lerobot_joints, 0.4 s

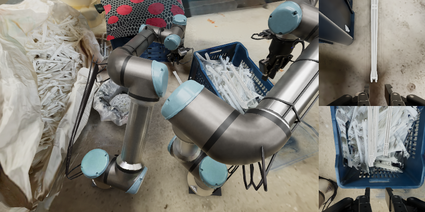R joints 49 -97 86 -73 -103 -243, 356 -452 398, -22 -10 -97, 39 -92 1, 30. L joints -105 -133 -64 -73 90 -40, 706 -82 100, 0 0 -100, -44 90 0, 30. Camera -156 -32 953, 52 3 -85, 7 -100 0
{"right_j1.pos": 49.1, "right_j2.pos": -96.9, "right_j3.pos": 86.3, "right_j4.pos": -73.4, "right_j5.pos": -102.8, "right_j6.pos": -243.2, "right_grip.pos": 34, "left_j1.pos": -104.6, "left_j2.pos": -133.2, "left_j3.pos": -63.7, "left_j4.pos": -73.2, "left_j5.pos": 90.0, "left_j6.pos": -40.3, "left_grip.pos": 34}

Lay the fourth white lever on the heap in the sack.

{"right_j1.pos": 49.1, "right_j2.pos": -96.9, "right_j3.pos": 86.3, "right_j4.pos": -73.4, "right_j5.pos": -102.8, "right_j6.pos": -243.2, "right_grip.pos": 34, "left_j1.pos": -107.2, "left_j2.pos": -132.5, "left_j3.pos": -74.1, "left_j4.pos": -63.4, "left_j5.pos": 90.0, "left_j6.pos": -43.0, "left_grip.pos": 35}
